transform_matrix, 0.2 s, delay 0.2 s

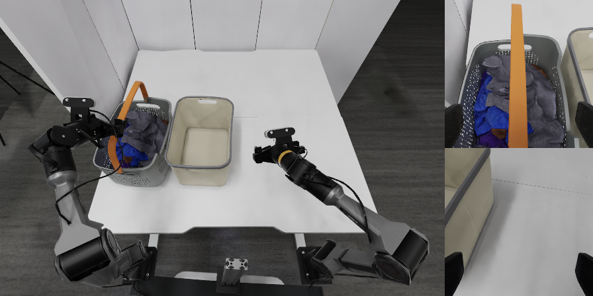R 330 -149 284, 75 13 -65, 17 -98 0, 98. L 357 381 383, 78 -8 -62, -9 -100 0, 99. Camera -107 22 953, 54 0 -84, 0 -100 0
right matrix: 0.639 0.174 0.749 0.330 0.117 -0.985 0.130 -0.149 0.760 0.005 -0.650 0.284; gripper: 0.098
left matrix: 0.619 -0.094 0.780 0.357 -0.056 -0.996 -0.076 0.381 0.783 0.003 -0.621 0.383; gripper: 0.099

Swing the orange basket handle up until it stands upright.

done
